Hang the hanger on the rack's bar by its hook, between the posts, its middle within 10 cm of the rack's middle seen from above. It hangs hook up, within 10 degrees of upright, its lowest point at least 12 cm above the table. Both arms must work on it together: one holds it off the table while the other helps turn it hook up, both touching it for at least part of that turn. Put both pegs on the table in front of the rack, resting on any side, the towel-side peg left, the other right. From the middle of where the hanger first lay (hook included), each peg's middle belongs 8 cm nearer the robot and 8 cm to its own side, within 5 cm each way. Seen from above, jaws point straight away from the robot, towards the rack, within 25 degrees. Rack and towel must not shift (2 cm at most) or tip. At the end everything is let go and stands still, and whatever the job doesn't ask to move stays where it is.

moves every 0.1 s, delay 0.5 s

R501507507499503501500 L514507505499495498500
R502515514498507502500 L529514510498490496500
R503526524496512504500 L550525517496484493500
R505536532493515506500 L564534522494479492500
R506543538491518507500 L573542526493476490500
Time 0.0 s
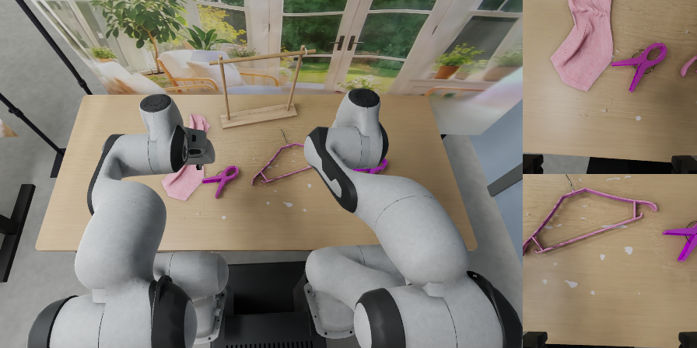C562 R556711373498600500600502502078e561625259 L443713367501600495600499507077e450624256

R507547543490520508500 L575545529491473489500
R507548544490521508500 L574546530491471489500
R507548544490521507500 L571545530490470489500
R507547542490521507492 L568544530490470489494
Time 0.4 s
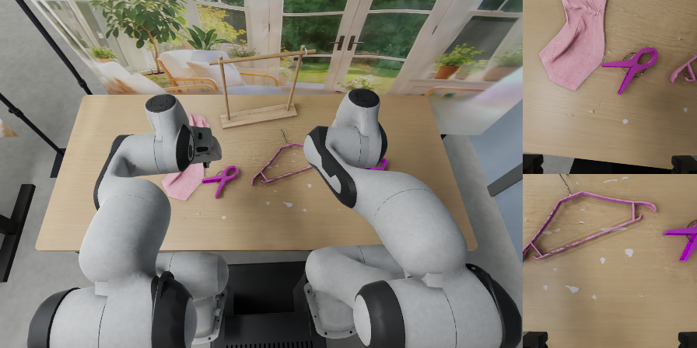C562 R556715376496600500600504495078e561623265 L453717370508600495598493519077e450622261

R506545540490521507492 L565544529491470488494
R506544537490522507493 L561543527491470488496
R506543535491522507500 L557542525491470488500
R505541533491522507493 L553541523491470489493
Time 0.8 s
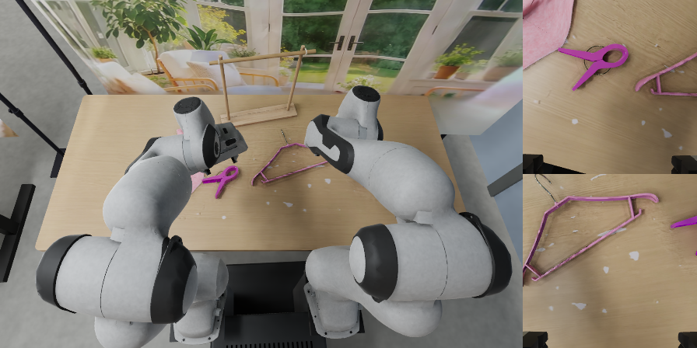C562 R557727386487599494596511475078e561619285 L474728377522597494587483546077e451619278

R505540531491521507494 L550540522491470489500
R504539529491521507495 L546539521492470489493
R504538527491521507500 L543538520492470489500
R504537524491521507492 L538537518492470489493
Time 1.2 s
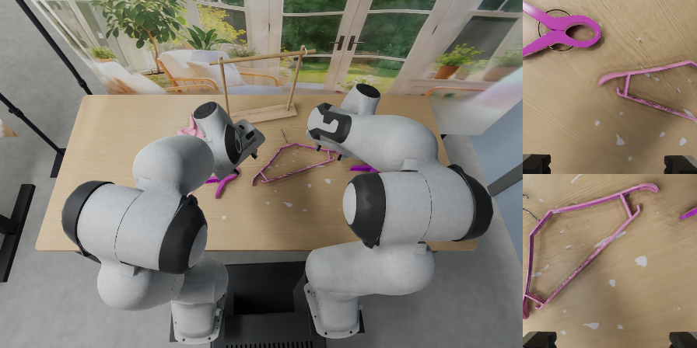C562 R558739396478597489588514455067e561619304 L492738384537593496567477570061e454619296

R504536522492521507500 L535537517492471489500
R504535519492521507493 L530536516493472489493
R503534517491521508500 L526535515494472489500
R503532515491521508493 L521534513494472490494
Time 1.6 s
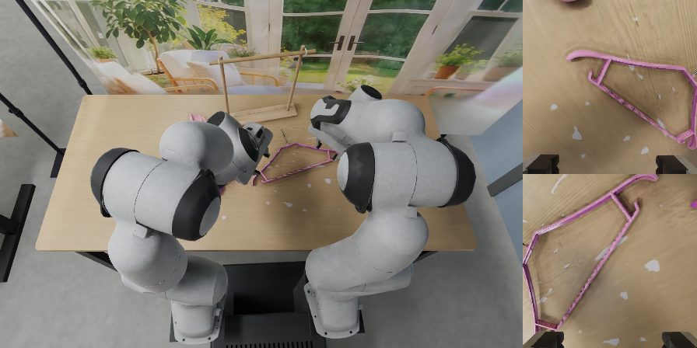C562 R558748402469594486576516437053e561623319 L506748389549587502539475589054e458622310

R502531514491521508500 L518533512494473490500
R500528511491521508500 L513532510494473490500
R499527509491521509500 L510531509494473490500
R498519507493515507500 L506524507496481494500
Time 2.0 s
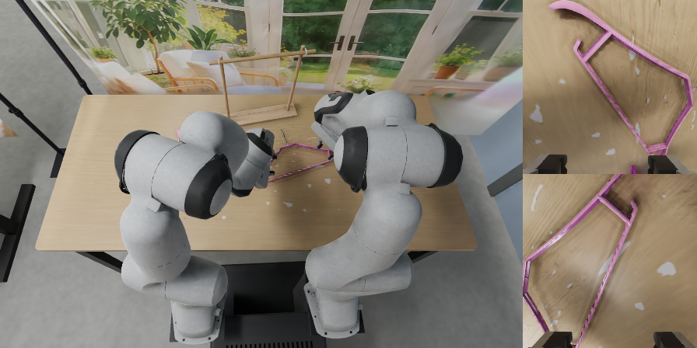C562 R558757407460591487560515422043e562628330 L515756393558580513506480598043e462627321

R498512505495509505500 L504516506498490497500
R498506505497505503500 L502510506500496500500
R497503504498503503500 L501506505
R496502504498502503500 L501505504
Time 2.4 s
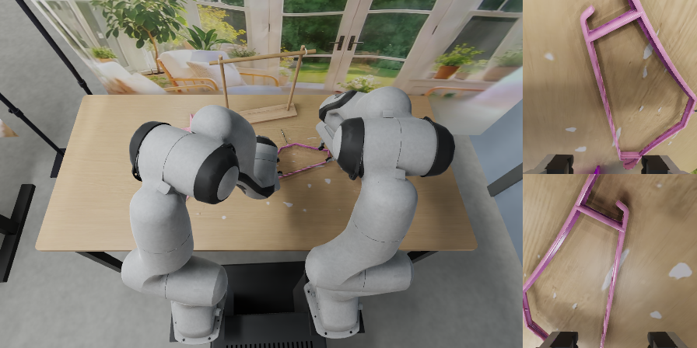C562 R559765409452587490542512410042e563632337 L519763395562574526475488596041e464631329

R497502503498502503500 L501506503
R498503502 L501506502
R500503501 L501505501
R500502501 L500503500
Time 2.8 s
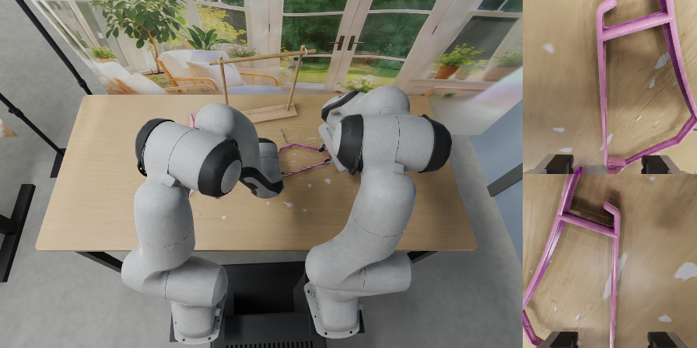C562 R559767410449586491535511407042e564634340 L519766396562572530466491593041e465634332

hold
hold
hold
hold
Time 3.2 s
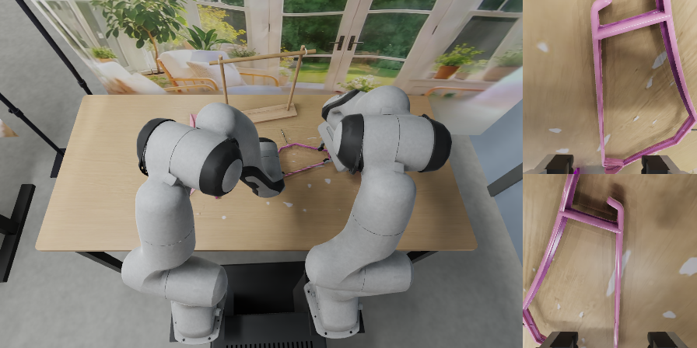C562 R559768411447584490534510406042e564634341 L519767396562572530466490593041e466634333

hold
hold
R500511499 L499510499
R499522499 L499522498
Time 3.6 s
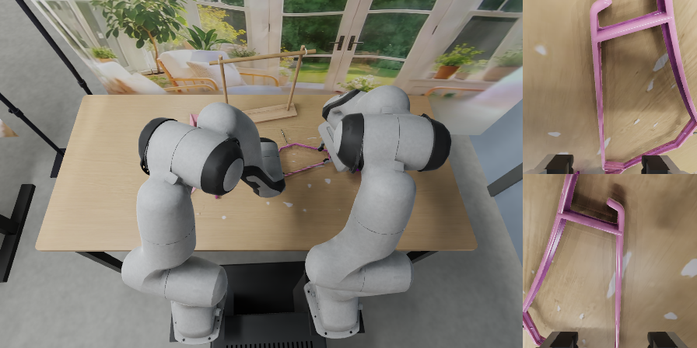C562 R559768411447584490533510406042e565635342 L519768397561573530466490593041e466635334

R500522499 L500522498
R501527500501498499500 L501527499
R502528502502498498500 L503527501
R503527503503498498500 L503525502
R503525503503498498500 L503523502
R503522503503498499500 L504519502
R504518503503498499500 L504516502
